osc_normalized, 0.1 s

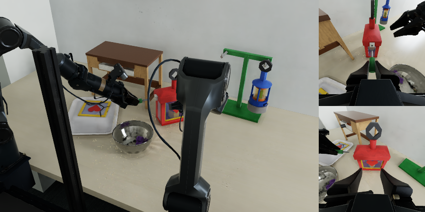R 407 -130 135, 58 62 -53, 73 -69 -1, 49. L 364 49 118, 60 -56 -57, -69 -73 0, 15. Camera -442 -448 706, 75 37 -54, 44 -90 0

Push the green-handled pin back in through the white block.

[0.000, 0.000, 0.000, 0.000, 0.000, 0.000, 0.00, 0.018, -0.008, 0.004, 0.000, 0.000, 0.000, 1.00]
